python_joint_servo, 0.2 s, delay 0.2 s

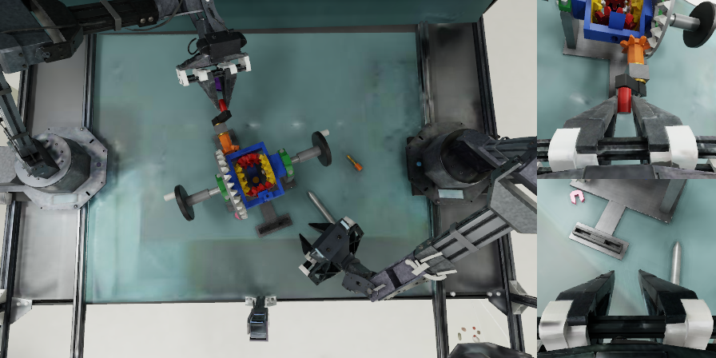R joints 46 19 26 -54 60 126, -165 -116 52, 48 50 -72, 71 -70 -1, 29. L joints 38 29 1 -44 91 110, 124 80 112, -78 -15 -61, -36 90 25, 13. Camera -161 -10 797, 16 -2 -99, -2 -100 2
right.servo_j([0.807, 0.330, 0.459, -0.939, 1.044, 2.205])
right.gripper.move(0.029)
left.servo_j([0.664, 0.498, 0.010, -0.773, 1.592, 1.927])
left.gripper.move(0.013)

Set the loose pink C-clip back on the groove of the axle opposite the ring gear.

right.servo_j([0.701, 0.449, 0.319, -1.119, 1.015, 2.168])
right.gripper.move(0.030)
left.gripper.move(0.008)
